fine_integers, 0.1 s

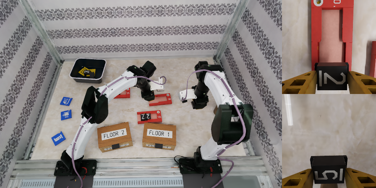R 278 -306 135, -1 0 -100, 99 11 -1, 34. L 377 -82 71, 7 -36 -93, -99 -11 -3, 34. Camera -167 -41 893, 56 2 -83, -1 -100 -3
27846,-30647,13490,-20960,-23303,75,3351,37694,-8164,7085,21475,-19256,4397,3353

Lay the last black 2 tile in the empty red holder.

27863,-30649,13490,-20962,-23322,56,2650,38014,-9452,6478,21149,-19167,4219,2730
